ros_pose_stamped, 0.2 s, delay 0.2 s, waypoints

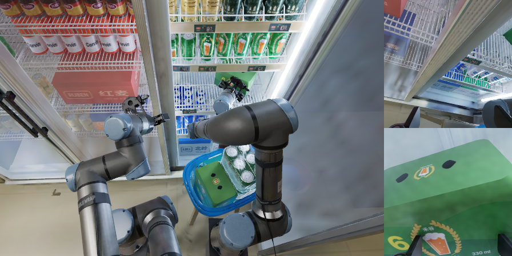R 742 -265 54, 82 -32 -47, -49 -82 -29, 88. L 383 109 206, 58 -20 -79, 21 -90 38, 87. Camera -135 -36 984, 54 0 -84, 3 -100 2
right_pose: {position: {x: 0.7424, y: -0.2646, z: 0.0536}, orientation: {x: 0.805, y: -0.297, z: 0.514, w: 0.012}}
right_gripper: {position: 0.0876}
left_pose: {position: {x: 0.3835, y: 0.1092, z: 0.2059}, orientation: {x: 0.931, y: 0.161, z: 0.286, w: 0.157}}
left_gripper: {position: 0.0870}

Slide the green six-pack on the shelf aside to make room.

right_pose: {position: {x: 0.7837, y: -0.2968, z: 0.0561}, orientation: {x: 0.833, y: -0.200, z: 0.516, w: -0.008}}
left_pose: {position: {x: 0.3836, y: 0.1092, z: 0.2056}, orientation: {x: 0.931, y: 0.158, z: 0.287, w: 0.159}}
